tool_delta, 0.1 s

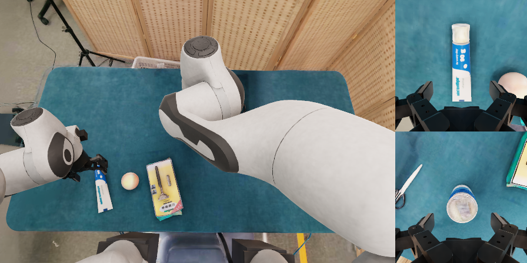R 10 666 312, 0 100 0, -86 0 -52, 85. L -362 777 133, 7 97 -25, 96 0 28, 85. Camera 863, 1 93 36, 100 -1 0

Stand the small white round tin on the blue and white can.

done
